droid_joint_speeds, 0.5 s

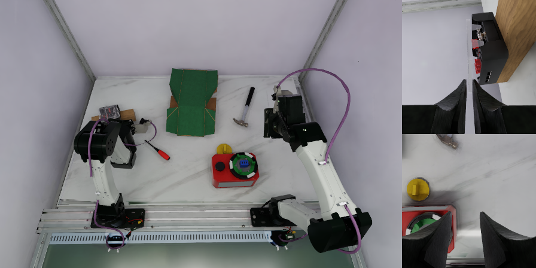R joints 10 60 64 -50 7 7, 270 -275 234, 69 0 -72, 1 -100 1, 40. L joints -5 117 26 83 -28 88, 411 385 91, 91 39 -12, -12 -1 -99, 9. Camera -184 -6 960, 51 -1 -86, -1 -100 0

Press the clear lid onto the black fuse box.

[0.00, 0.00, 0.00, 0.00, 0.00, 0.00, 0.52, 0.09, 0.00, 0.00, 0.01, 0.25, 0.00, 0.89]
